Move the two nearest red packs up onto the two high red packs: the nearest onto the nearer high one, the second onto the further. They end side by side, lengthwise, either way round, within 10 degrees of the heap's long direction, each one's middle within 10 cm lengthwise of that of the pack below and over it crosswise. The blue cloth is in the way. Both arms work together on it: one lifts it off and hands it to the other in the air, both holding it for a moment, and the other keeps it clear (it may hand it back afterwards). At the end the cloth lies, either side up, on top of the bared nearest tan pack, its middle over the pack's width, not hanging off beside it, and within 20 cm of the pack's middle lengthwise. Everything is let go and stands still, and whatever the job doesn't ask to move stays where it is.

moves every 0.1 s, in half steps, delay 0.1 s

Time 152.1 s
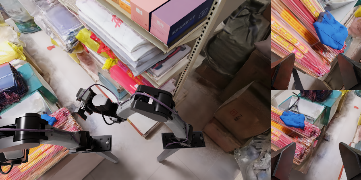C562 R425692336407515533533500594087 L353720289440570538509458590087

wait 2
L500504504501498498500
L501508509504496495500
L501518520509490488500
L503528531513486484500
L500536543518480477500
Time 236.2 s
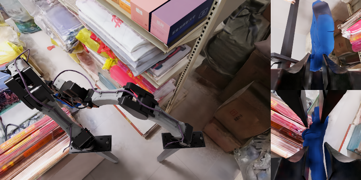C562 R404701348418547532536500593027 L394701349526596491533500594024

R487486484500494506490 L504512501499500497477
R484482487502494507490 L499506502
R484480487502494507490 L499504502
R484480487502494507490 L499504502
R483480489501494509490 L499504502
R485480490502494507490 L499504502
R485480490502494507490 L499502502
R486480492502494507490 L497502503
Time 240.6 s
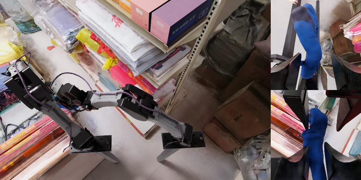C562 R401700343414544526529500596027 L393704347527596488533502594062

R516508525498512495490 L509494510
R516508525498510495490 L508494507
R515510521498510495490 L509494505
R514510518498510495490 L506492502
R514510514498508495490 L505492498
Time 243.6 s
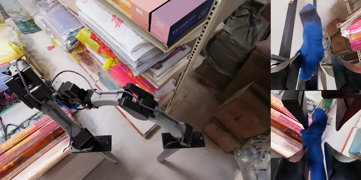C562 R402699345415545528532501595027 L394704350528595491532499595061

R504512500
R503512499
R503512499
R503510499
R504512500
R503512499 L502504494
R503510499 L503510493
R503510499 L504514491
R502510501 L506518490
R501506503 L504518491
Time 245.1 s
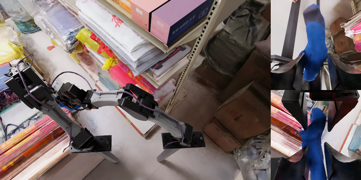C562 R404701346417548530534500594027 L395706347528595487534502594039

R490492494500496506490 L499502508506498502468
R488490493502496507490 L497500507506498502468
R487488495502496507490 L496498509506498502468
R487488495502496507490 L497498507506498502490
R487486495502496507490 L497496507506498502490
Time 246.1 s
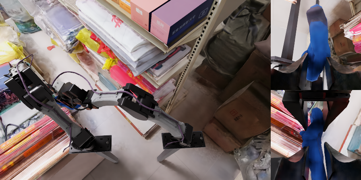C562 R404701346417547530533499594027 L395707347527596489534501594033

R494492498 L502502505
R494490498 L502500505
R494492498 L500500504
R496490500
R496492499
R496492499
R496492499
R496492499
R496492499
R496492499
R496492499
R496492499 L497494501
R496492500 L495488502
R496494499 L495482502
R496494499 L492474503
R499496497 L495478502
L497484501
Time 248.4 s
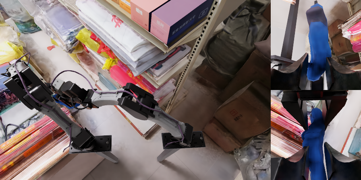C562 R402699347415544530534501594027 L393704348527596491533500595032

R507512494500498494490 L504496495
R507514494500498494490 L504498495
R507514494500498494490 L503498497
R507512494500498494490 L503498497
R507512494500498494490 L503498497
R507512494500498494490 L503498497
R507512494500498494490 L503498497
R507512494 L503498497
R507512494 L503498497
R508512495 L503498497
R507512494500498496524 L503498497
R507512494500498496524 L503498497
R507512494500498496521 L503498497
R503512486498496495500 L507498505
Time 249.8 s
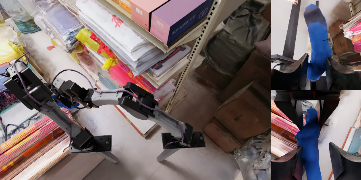C562 R402698348416543532535500594047 L393704347527596490534501594032

R503512486498496495500 L507498505
R503512486498496495500 L507498505
R503512486498496495500 L507498505
R515510484500496500500 L506500507
R527506480502496505500 L504500506
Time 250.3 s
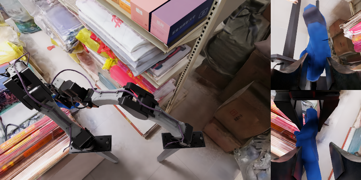C562 R403698348416544531535500594048 L393704347527596489534501594032

R551500473505496515500 L503500508
R569498467508496523500 L492506510
R567502466507496522500 L477514515506500511490
R572506464507496522500 L457524522512500520490
R579514462507496520500 L440534528517500528490
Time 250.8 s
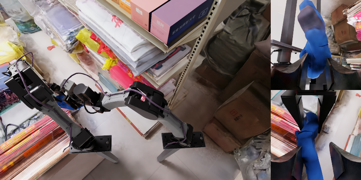C562 R412692345410528533535501594048 L403698343542589482533504594032

R579518462507498516500 L425544533520500536490
R569528465503498508500 L405556534526498544490
R560536467502496501500 L380566533532496555490
R548546471498496493500 L370572537536496561490
R537548476498496489500 L360574544539498565490
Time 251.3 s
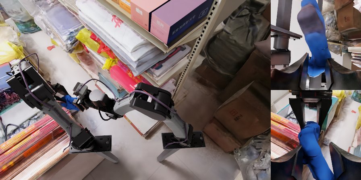C562 R421687341407509535535501594048 L412694340554580475533507594031

R531548482497496486500 L352572550542498570490
R528548483495496485500 L351570552542500570490
R528548483495496485500 L351572552541500572490
R528548483495496485500 L351572552541500572490
R528548483495496485500 L351572552541500572490
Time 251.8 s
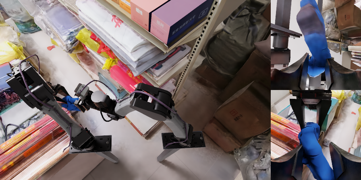C562 R422687341407508535535501594048 L413694339556579475532507594031

R528548483495496485500 L351572552541500572490
R528548483495496485500 L351572552541500572490
R528548483496496483500 L351572552541500572490
R528548483496496483500 L351572552541500572490
R528548483495496485500 L351572552541500572490
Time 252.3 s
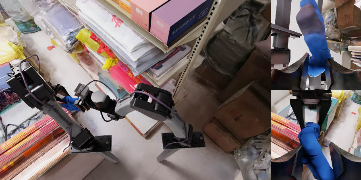C562 R422687341407508535535501594048 L413694339556579475532507594031

R528550483495496485500 L351572552541500572490
R500500500500500500500 L500500500500500500490
hold
L493506502
L490506498
R500500500500500500539 L490506498
R500500500500500500539 L490506498
R498500493498496499525 L491504501
R493498480497492501500 L495502507502492501490
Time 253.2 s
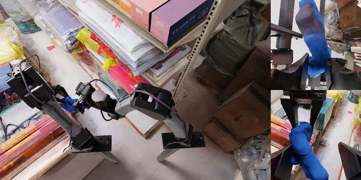C562 R423687344408508538539499592084 L412694338554580473535508593031

R493498478497492501500 L495502507502492501490
R493498480497492501500 L495502507502492501490
R493500480497492501500 L495502507502492501490
R493498480497492501500 L497502507501494503490
R493498480497492501500 L497502507501494503490
R493500480497492501500 L497502507502494501490
R493500480497492501500 L497502507502494501490
R493500480497492501500 L497504507502494501490
R493498480497492501500 L497502507502494501490
R493500480497492501500 L497502507504494501490
R493498480497492501500 L499502508502494501490
R493498480499492502500 L499502508502494501490
R493498480497492501500 L499504508502494501490
R493498480497492501500 L497502507504494501490
R493500480497492501500 L497504507504494501490
R492494477510492495500 L499504508
R488490476523490492500 L499504508
R487488473533490487500 L499504508
R484486470541490484500 L499504508
R484484468543490483500 L499504508
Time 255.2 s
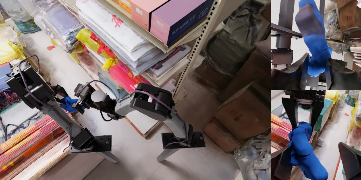C562 R423686343408508538537490592085 L412694338555579474534508594031

R483484466546490481500 L499504508
R481486465546488481500 L501504509
R480488462544488481500 L500504511
R482492463532488484500 L500502511
R483496466519488490500 L503502510
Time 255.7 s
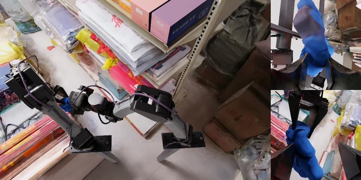C562 R422683342408507539534463587085 L411694337554580474533508594034

R484500468509490493500 L503502510
R486502469504490495500 L503502510
R486502469501490496500 L503502510
R486502469499490497500 L505502510
R486502469499490497500 L505502510
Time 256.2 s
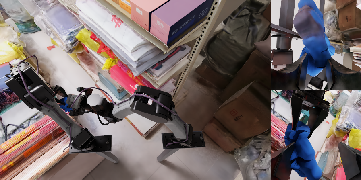C562 R421682342408507539532456584085 L411695337554580474533508594034

R487502472499490497500 L503502510
R487502472498490499500 L503502510
R486502469498490499500 L503502510
R487504472496490499500 L505502510
R487504472496492499500 L505502510
R487504472496490499500 L503502510
R489508472483492504500 L505502510
R489514474469492509500 L505502510
R490520475456494515500 L503502510
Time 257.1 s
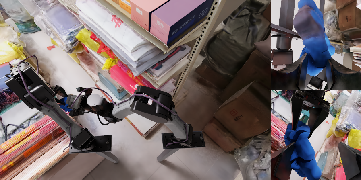C562 R421682341408507539532456584085 L411695337554580474534508594034

R492524477445494519500 L504502512
R491526479439494524500 L503502514504496500490
R493528480437494525500 L505502515504496500490
R491528479435494528500 L505502515504496500490
R491530479437494529500 L502504516504496500490
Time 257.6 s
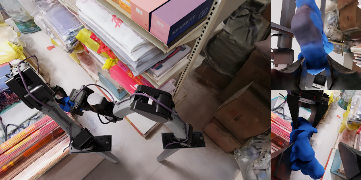C562 R422685341409510540537480591085 L411694337554579473534509594032

R490530477436494531500 L502504516506496500490
R488530476438494532500 L502504516506496502490
R487530473438492534500 L502504516506496502490
R487528473439492534500 L502504516506496500490
R487526473439492534500 L504504519506494500490
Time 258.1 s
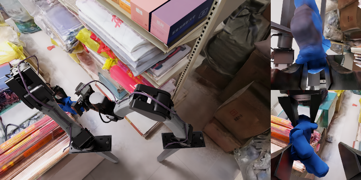C562 R422690341409512541542514590085 L411694336554579472534510594029

R486524471439492534500 L504502517506496500490
R486522469439492534500 L504502517506496500490
R486520469439492534500 L506502517507496498490
R489514472454492529500 L508500518507494498490
R487512472455492528500 L508500518508494497490
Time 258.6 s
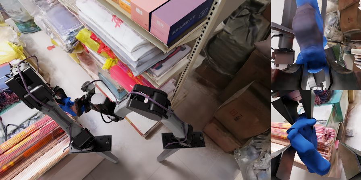C562 R422694339409512541542545579085 L410695336553580471534511593029

R488512470452492529500 L508500518508494497490
R489508472461492528500 L510500519508494497490
R487508472459492529500 L509500521508494497490
R488508470456492530500 L509500521508494497490
R489506472464492527500 L511500521508494497490
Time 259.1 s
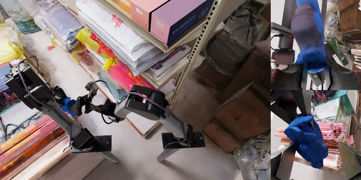C562 R421696338410513541539564566085 L410695336552580471534511593029

R490500475474490522500 L512498520508494497490
R492498477484490519500 L512498520508494495490
R491496479489490517500 L512498520508496495490
R491494479492490516500 L512498520508496495490
R491494479494490515500 L512498520508496495490
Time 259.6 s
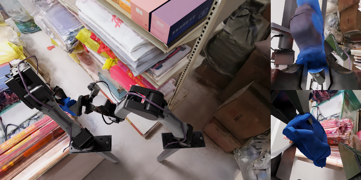C562 R421698337410514540537573558085 L410695336552580472534511593029

R491494479496490516500 L512498520508496495490
R492494482496490516500 L512498520508496495490
R492494482496490516500 L512498520508496495490
R492494482496490516500 L512498520508496495490
R492494482496490516500 L512498520508496495490
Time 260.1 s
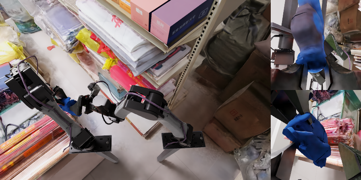C562 R421698337410514540537573557085 L410695336552580472534511593029

R492494482499490514500 L512498520508496495490
R492494482499488514500 L512498520508496495490
R492494482499490514500 L512498520508496495490
R492494482499490514500 L512498520508496495490
R498492478499490514500 L512498520508496495490
R505492476499490514500 L512498520508496495490
R510492474499490514500 L512498520508496495490
R515494473498488512500 L509500521510496497490
R515498473498488510500 L507504522511496498490
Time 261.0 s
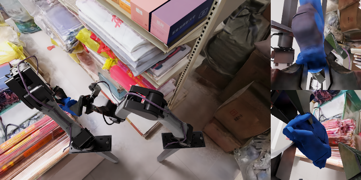C562 R422697336409512539534575557085 L411694336554579472532511594029

R516494481498492510500 L502504516509500499490
R526484532500512511500 L491506495502510505490
R530480561502524511500 L487508489502512507490
R525474568502526511500 L487508489502512507490
R521468573501528513500 L487508489500512506490
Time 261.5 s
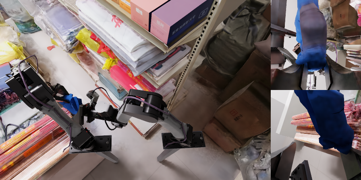C562 R422701323404514524526575560086 L413694340558579479527506596029

R519464574503528514500 L487506489500510506490
R517466577503530514500 L490504487498510506490
R518470580501532513500 L492504488498508506490
R519472583502532511500 L493502491499506504490
R517472577502530511500 L496502494
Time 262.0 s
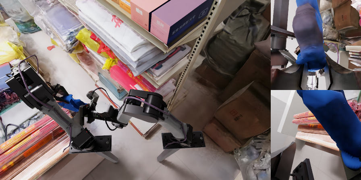C562 R422700321403513522524576560086 L412694340556580478530506595029

R513474572503528510500 L497500497
R508478557503524508500
R504480540503520508500
R502484527502516505500
R502490518503512503500
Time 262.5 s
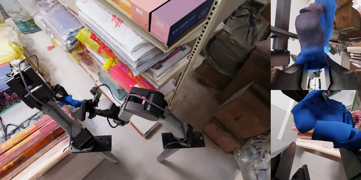C562 R424698329405510530526577558086 L412695340555580477531506595029

R501494513502508501500 L503496497
R501506503 L505496498
R501516498 L504496500
R500518496498498495500 L504496500
R500518496498498495500 L504496500
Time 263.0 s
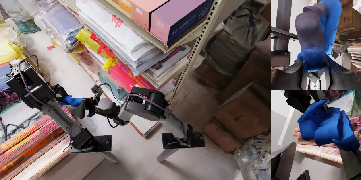C562 R424694331407506535527577558086 L411695339554581477532506595029

R500518496498498495500 L504496500
R500518496498498495500 L503496497
R500516496500498496500 L503496497
R500516496500498496500 L503496497
R500516496500498496500 L503496497
R500516496 L503496497
R509516493 L503496497
R520514488 L503496497
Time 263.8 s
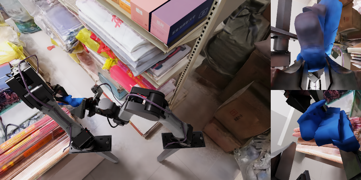C562 R424694331407506535527577558086 L411695339554581477532506595029

R543510484 L503496497
R559502482 L503496497
R546478486 L503496497
R535448499504498512500 L503496497
R527438508507498516500 L503496497
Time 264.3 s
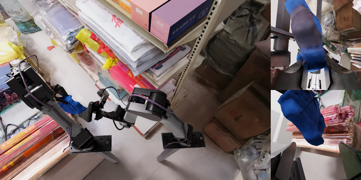C562 R433702329408515535533576556086 L411695339554581477532506595028

R530446512505498515500 L503496497
R525454508506496513500 L503496497
R522460500505494510500 L503496497
R517460496505492510500 L503498497
R515458495505492510500 L503498497
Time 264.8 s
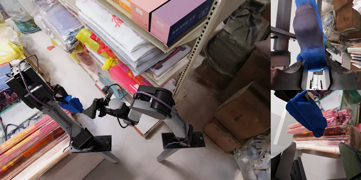C562 R438699332408514537534576555086 L411695339554581477532506595028

R514460497505492510500 L503498497
R516462498505492510500 L503498497
R512462496505494510500 L503498497
R507464494506494511500 L503498497
R502464490506494511500 L503498497
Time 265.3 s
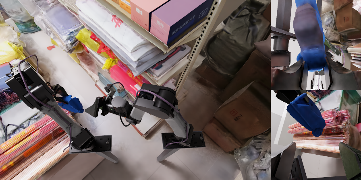C562 R441698333408513537533577555086 L411695339554581477532506595028

R501466492506494511500 L503498497
R502468490505494510500 L503498499
R502468490505494508500
R499472491505494508500
R498478495504496506500
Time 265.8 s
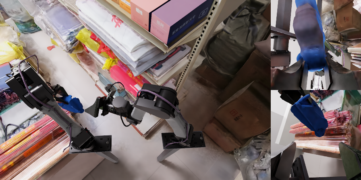C562 R441695333407511536531577556086 L411695339554581477532506595028

R499490497
hold
hold
R502504501
R501504503
R501504503
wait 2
L493498495500496500504
L487500490501494503500
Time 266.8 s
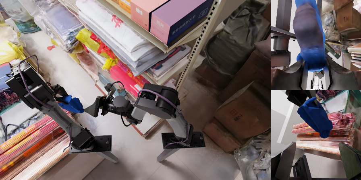C562 R441693332407508535528577558086 L411695339554581477532506595028

L465502480506488507500
L444506467512482513500
L425512456516476519500
L416522452521476523500
L416532463523484528500
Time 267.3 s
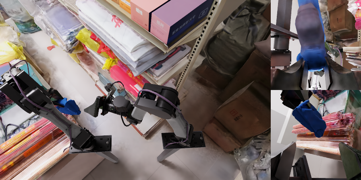C562 R441693332407508535528577558086 L406693333556581485519505598028

L411544463526486534500
L403554462527486541500
L402556466526486542500
L396558459528484545500
L394560457529484548500
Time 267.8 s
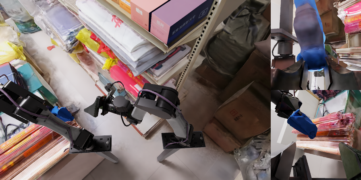C562 R441693332407508535528577558086 L397694322553585500503498600028

L397558456527484547500
L393558454526484549500
L391558453527482551500
L394556459525484551500
L391558453525482551500
